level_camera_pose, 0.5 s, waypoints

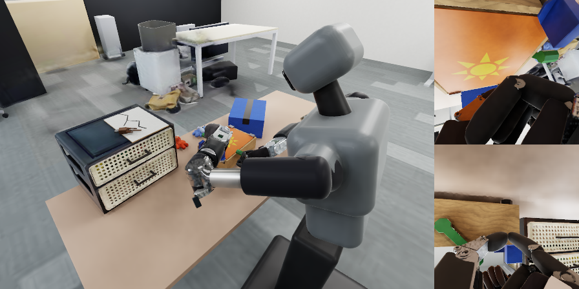R 83 620 717, -80 49 34, -39 0 -92, 1, tips 24 39 154, 9 48 146, -2 34 79, -16 33 80, -26 24 71. L 16 554 843, 11 67 73, -89 -27 38, 12, tips -24 32 158, -10 53 146, 2 34 81, 17 33 81, 27 23 72. Camera 679, 0 59 81, 100 0 0
R521655429420549534461500408001t500500500i500500500m500500500r500500500l500500500 L504638461511567573411473538012t500500500i500500500m500500500r500500500l500500500

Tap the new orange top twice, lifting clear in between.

R523655428420549534461500408000t500499500 L501631459511567573411474538070t501467506i499524503
